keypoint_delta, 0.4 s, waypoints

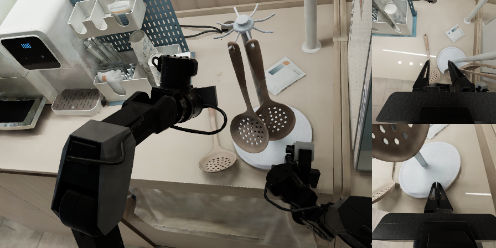R 17 848 448, -5 46 89, 95 30 -10, 0. L -148 629 522, 12 73 67, 99 -6 -11, 40. Camera 871, -24 79 57, 96 29 0

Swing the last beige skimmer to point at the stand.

R507519495505514492505512492 L504589583474530477460526456
